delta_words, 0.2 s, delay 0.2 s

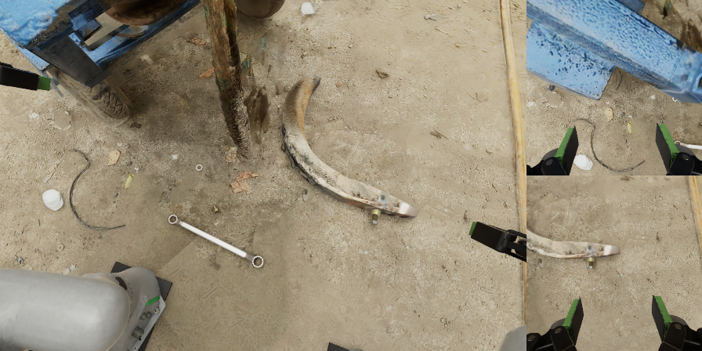R 388 475 59, 13 91 40, 95 0 -31, 80. L -438 447 345, 15 88 46, 95 -1 -31, 88. Camera 838, 0 95 32, 100 0 0

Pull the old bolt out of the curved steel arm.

R left 16 down 58 away 23 tipnear 8 cw 1 tipleft 3 close 6
